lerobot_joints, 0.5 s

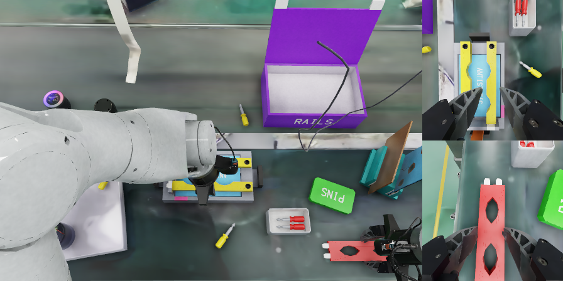R joints 0 33 -23 -119 7 -11 70, 153 -398 13, 0 34 -94, 100 2 1, 48. L joints 124 93 -120 -117 -111 15 -21, 305 -2 94, 1 -18 -98, -100 0 -1, 33. Camera 96 -2 859, 38 0 -92, 1 -100 1
{"right_j1.pos": -0.2, "right_j2.pos": 32.5, "right_j3.pos": -22.9, "right_j4.pos": -119.2, "right_j5.pos": 7.1, "right_j6.pos": -10.7, "right_j7.pos": 70.0, "right_grip.pos": 60, "left_j1.pos": 123.6, "left_j2.pos": 93.2, "left_j3.pos": -119.9, "left_j4.pos": -117.2, "left_j5.pos": -111.5, "left_j6.pos": 15.3, "left_j7.pos": -21.0, "left_grip.pos": 42}

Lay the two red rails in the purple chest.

{"right_j1.pos": -0.1, "right_j2.pos": 33.9, "right_j3.pos": -19.7, "right_j4.pos": -120.5, "right_j5.pos": 8.8, "right_j6.pos": -10.3, "right_j7.pos": 73.2, "right_grip.pos": 44, "left_j1.pos": 123.6, "left_j2.pos": 93.2, "left_j3.pos": -119.9, "left_j4.pos": -117.2, "left_j5.pos": -111.5, "left_j6.pos": 15.3, "left_j7.pos": -21.0, "left_grip.pos": 41}
